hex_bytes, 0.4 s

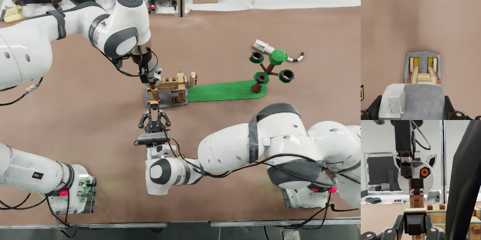R -119 838 367, -8 -4 100, 100 1 8, 30. L -149 771 495, -1 100 1, -11 -1 99, 76. Camera 1032, -1 94 35, 100 1 0

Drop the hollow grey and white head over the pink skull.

800800800800800800FF07FE7FB83180180180B97A
